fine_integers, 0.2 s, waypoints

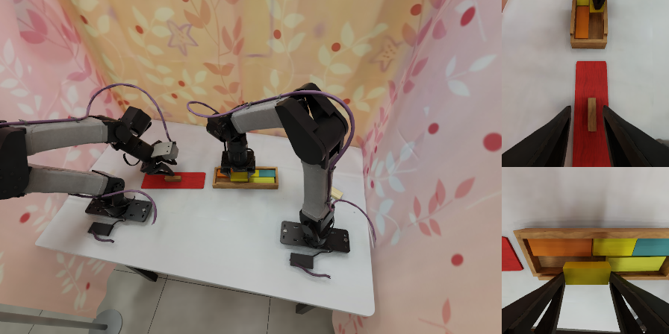R 171 -51 53, -1 -1 -100, 14 -99 1, 58. L 156 181 65, 11 -58 -81, -99 -17 -1, 42. Camera -277 -162 707, 60 9 -80, 15 -99 0
17069,-5141,5329,31257,2275,-144,5812,15577,18095,6479,20360,-17190,6707,4162

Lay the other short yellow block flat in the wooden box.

17859,-4405,5114,31406,1985,647,4706,14702,17931,5812,19917,-17009,6804,4260
